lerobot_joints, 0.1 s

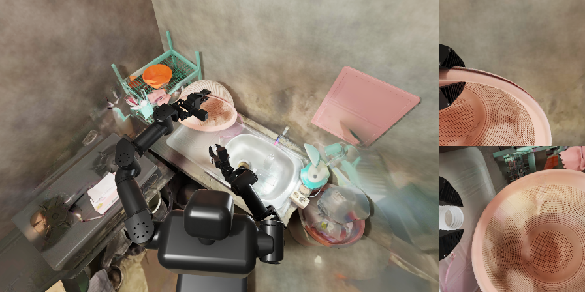R joints -18 -13 32 -120 -30 53 -20, 535 29 190, 83 42 -36, 45 -89 0, 28. L joints -94 35 -91 -68 2 0 -14, 760 75 399, 80 -54 -27, -25 10 -96, 11. Camera -122 -47 1397, 49 3 -87, 7 -100 0
{"right_j1.pos": -17.5, "right_j2.pos": -13.0, "right_j3.pos": 32.4, "right_j4.pos": -119.7, "right_j5.pos": -30.1, "right_j6.pos": 52.9, "right_j7.pos": -19.7, "right_grip.pos": 29, "left_j1.pos": -93.7, "left_j2.pos": 34.8, "left_j3.pos": -91.2, "left_j4.pos": -68.3, "left_j5.pos": 2.2, "left_j6.pos": 0.5, "left_j7.pos": -13.7, "left_grip.pos": 12}

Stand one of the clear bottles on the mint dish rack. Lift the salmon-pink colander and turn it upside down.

{"right_j1.pos": -25.2, "right_j2.pos": -11.5, "right_j3.pos": 38.4, "right_j4.pos": -109.6, "right_j5.pos": -31.8, "right_j6.pos": 47.5, "right_j7.pos": -17.5, "right_grip.pos": 0, "left_j1.pos": -94.3, "left_j2.pos": 31.4, "left_j3.pos": -91.9, "left_j4.pos": -60.1, "left_j5.pos": 0.1, "left_j6.pos": -6.2, "left_j7.pos": -13.1, "left_grip.pos": 0}
